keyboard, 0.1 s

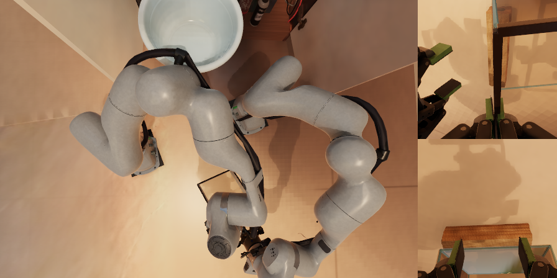R 237 872 -377, -12 96 26, -91 0 -42, 66. L 202 812 -298, 38 92 -6, -43 23 87, 6. Camera 962, 9 100 5, 100 -9 0

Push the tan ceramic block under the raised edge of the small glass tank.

L> x6
